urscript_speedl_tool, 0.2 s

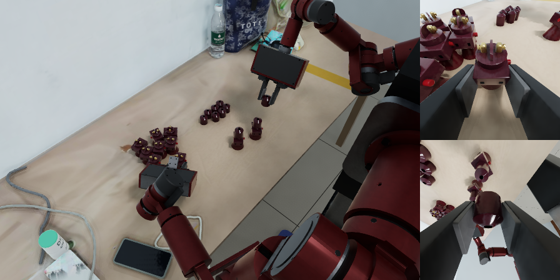R 176 710 742, -28 86 -43, 84 0 -54, 28. L -103 857 586, 16 55 82, 98 0 -20, 33. Camera 895, 0 78 63, 100 0 0

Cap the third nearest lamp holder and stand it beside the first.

speedl(in_tool([-0.038, 0.007, 0.028, -0.10, 0.01, -0.17]), a=5) # right
rq_move(201) # right
speedl(in_tool([0.046, 0.017, -0.026, 0.00, 0.00, 0.00]), a=5) # left
rq_move(190) # left
